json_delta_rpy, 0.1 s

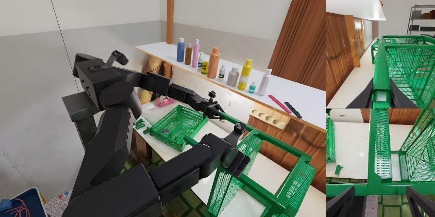R 223 -517 439, 66 4 -75, 7 -100 0, 81. L 472 -322 385, 9 -100 0, -100 -9 0, 20. Camera -181 -690 900, 49 66 -56, 80 -59 0

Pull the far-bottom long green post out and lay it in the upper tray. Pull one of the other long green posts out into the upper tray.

{"right": {"position": {"x": 14.3, "y": 0.4, "z": -1.0}, "rotation": {"roll": -0.3, "pitch": 2.6, "yaw": 0.4}, "grip": 0.82}, "left": {"grip": 0.00}}
